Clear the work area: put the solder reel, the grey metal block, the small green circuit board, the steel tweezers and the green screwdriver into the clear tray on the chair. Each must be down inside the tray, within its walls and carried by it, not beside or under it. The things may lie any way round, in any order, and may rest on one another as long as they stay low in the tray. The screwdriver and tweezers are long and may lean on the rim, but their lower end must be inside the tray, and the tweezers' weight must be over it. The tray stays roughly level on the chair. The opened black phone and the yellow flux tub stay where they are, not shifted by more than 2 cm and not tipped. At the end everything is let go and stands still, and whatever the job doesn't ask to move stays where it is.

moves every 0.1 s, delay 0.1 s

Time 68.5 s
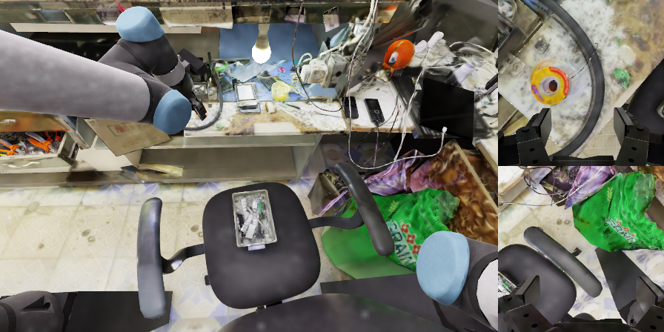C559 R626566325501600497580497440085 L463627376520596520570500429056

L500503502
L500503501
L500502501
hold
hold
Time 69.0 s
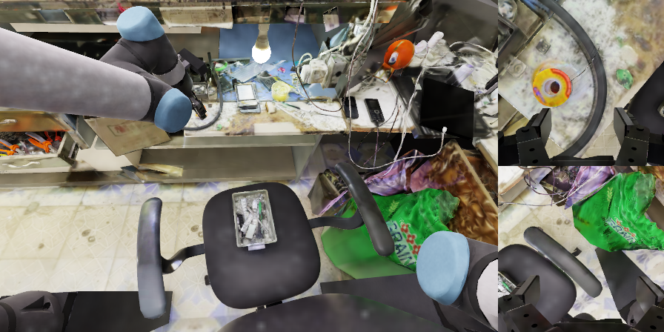C559 R626566325501600497580497440085 L463627377520596519569500428056

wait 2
L500501505501502499500
L500502510501504499500
L499504515501506498500
L499504518502507498500
L499505520502508498500
L499505521502508498500
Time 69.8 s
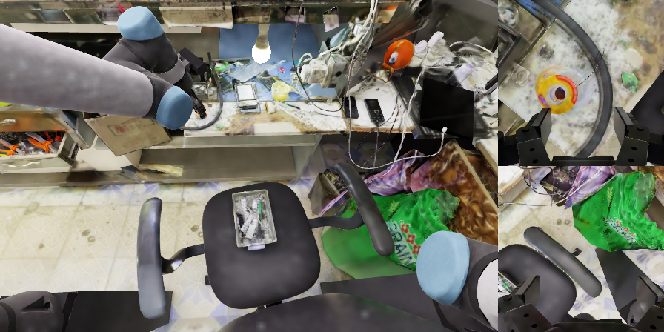C559 R626566325501600497580497440085 L463628380522596519566500425056

L499506521502508498500
L499507521502508498500
L500509518501507498500
L500512515501505499500
L501514511501504499500
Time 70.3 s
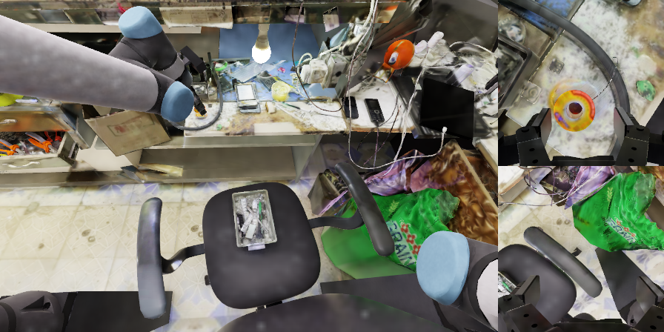C559 R626566325501600497580497440085 L463631386525595518560500420056

L502515508
L502515505
L503514504
L502510503
L501507502
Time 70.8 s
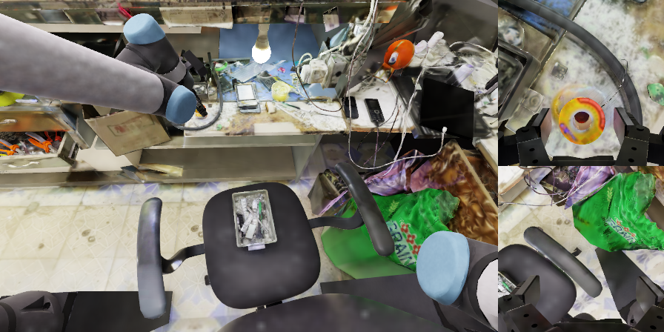C559 R626566325501600497580497440085 L463635388526595518558500419056

L501503501500500500460
L501501501500500500460
L501500501500500500460
hold
L500500500500500500460
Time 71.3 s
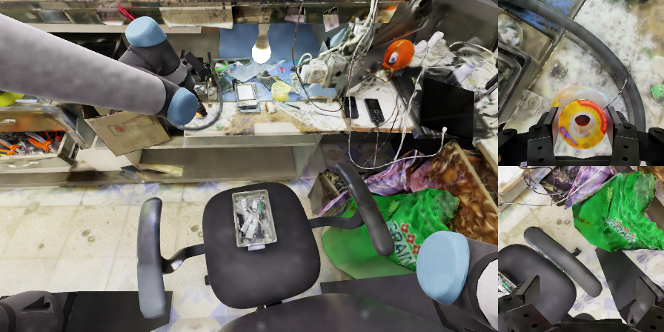C559 R626566325501600497580497440085 L463636388526595518558500418040

L500500500500500500461
L500500500500500500461
L500500500500500500461
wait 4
L500496497
L500492495
L500488493
L501484491
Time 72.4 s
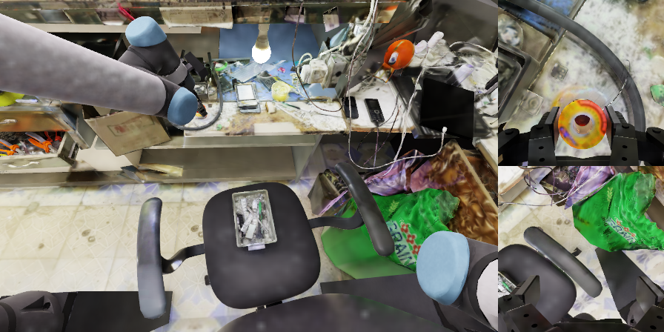C559 R626566325501600497580497440085 L463636388526595518558500419039

L501483489
L502482487
L502484484
L502486481
L502488479
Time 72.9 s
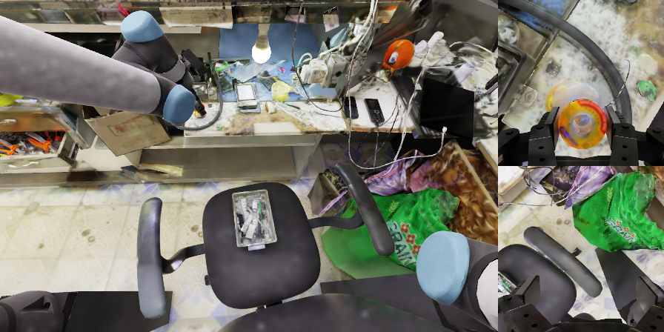C559 R626566325501600497580497440085 L463632385526595518558500419039

L502489478
L503490477
L503490477
L503490477
L503490477
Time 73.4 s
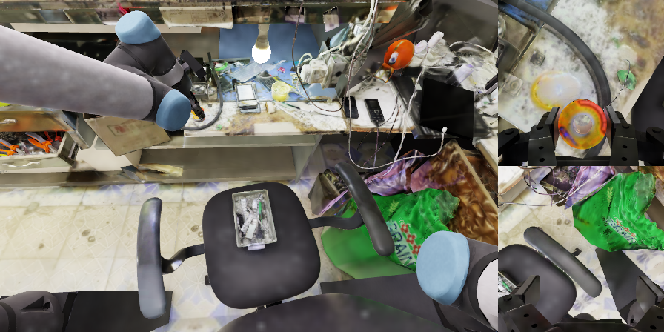C559 R626566325501600497580497440085 L463630379526595518558499419039

L502490477
L502490477
L502490477
L503490478
L502492483
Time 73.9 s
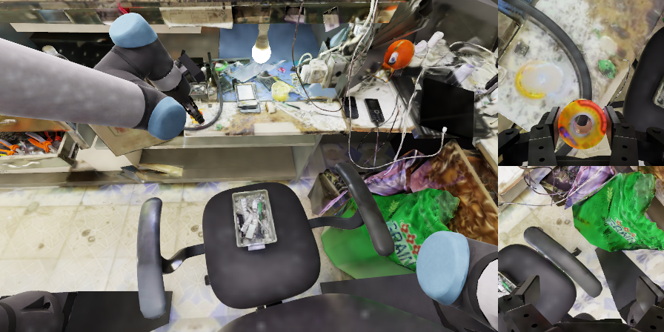C559 R626566325501600497580497440085 L464628372526595518558499419039

L502492484
L502492484
L502493485
L502493485
L502493486
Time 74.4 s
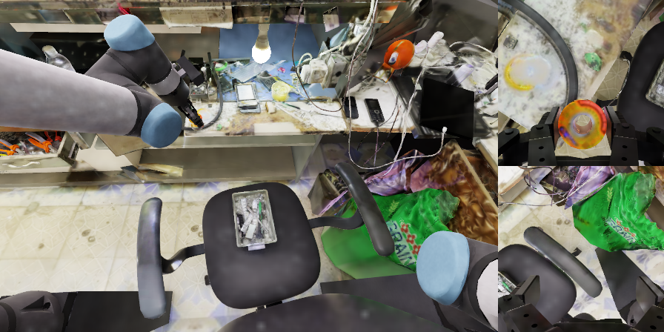C559 R626566325501600497580497440085 L464627367526595518558499419039

L502493487
L502493488
L502494489
L502494490
L502494491
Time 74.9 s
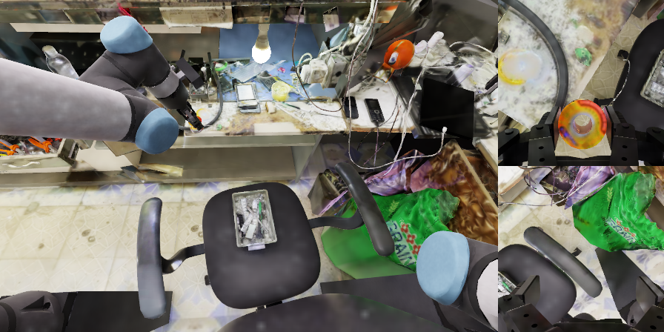C559 R626566325501600497580497440085 L464626364526595518558499419039

L501495491
L501495492
L501495493
L501495494
L501495494
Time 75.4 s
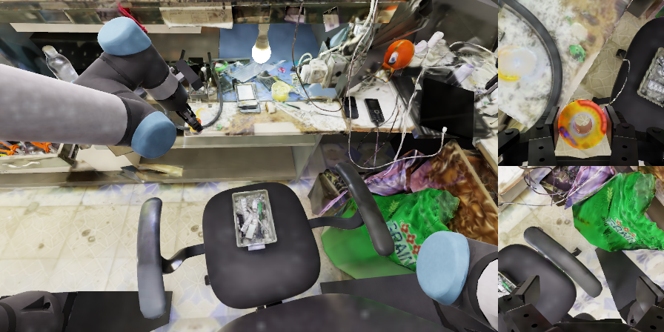C559 R626566325501600497580497440085 L464625361526595518558499419039

L501496495
L502496495
L502496495
L502496495
L501496495
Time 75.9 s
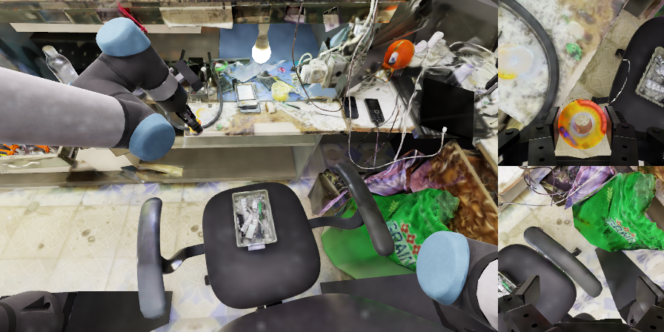C559 R626566325501600497580497440085 L464625360526595518558499419039

L501495495
L501495495
L501495495
L501496495
L501496495
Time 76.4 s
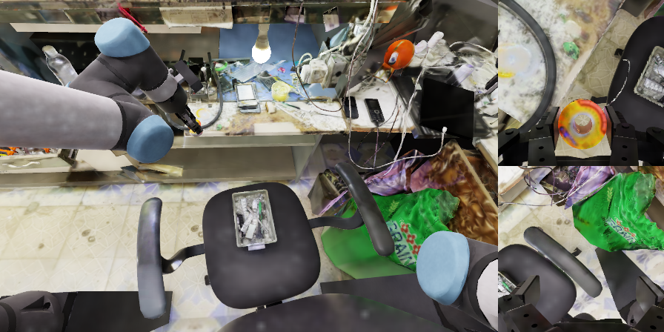C559 R626566325501600497580497440085 L465624359526595518558500419039

L501496496
L501497497
L501497498
L501497498
L501497499
L501498499
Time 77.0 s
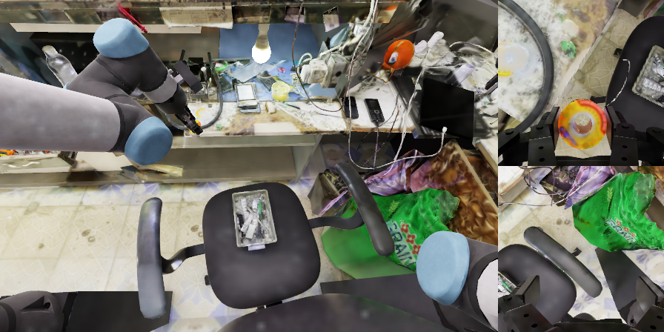C559 R626566325501600497580497440085 L465624358526595518558500419039

hold
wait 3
L503505500500499500490
L513516498499497501490
L528534494499493501490
L545557487498489502490
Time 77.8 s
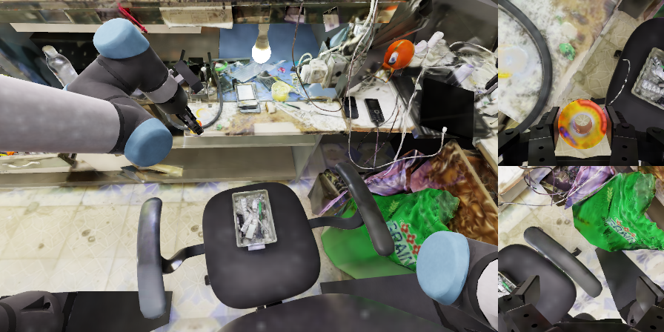C559 R626566325501600497580497440085 L466624357526595519559500419039

L561577479498485502490
L571595469498482502490
L557578473499486501490
L559587464499484501490
L557592456500483501490
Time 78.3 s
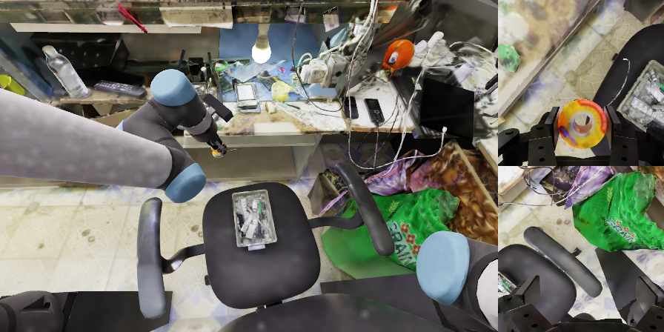C559 R626566325501600497580497440085 L483645351522595520570500428039

L557601448501481500490
L544581457501485500490
L539580454501485500490
L531573454502486499490
L526567456502488499490
